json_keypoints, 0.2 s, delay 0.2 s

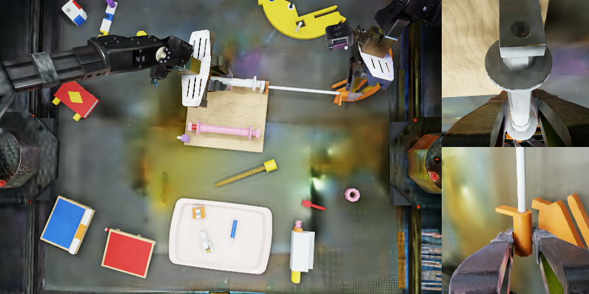R 150 -278 49, -58 26 -77, 78 -7 -62, 14. L 171 -11 51, -6 -55 -83, 99 -10 0, 15. Camera -6 -4 846, 4 1 -100, 1 -100 -1
{"right": {"points": [220.5, -309.5, 140.8, 137.1, -277.1, 59.1, 163.6, -279.4, 38.2]}, "left": {"points": [177.7, 55.5, 151.2, 188.5, -12.6, 51.4, 153.6, -9.0, 51.4]}}

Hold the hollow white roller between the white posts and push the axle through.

{"right": {"points": [220.6, -309.5, 140.8, 142.5, -277.6, 54.8, 158.1, -278.9, 42.5]}, "left": {"points": [178.2, 46.9, 149.1, 182.2, -13.3, 44.9, 162.3, -11.3, 44.9]}}
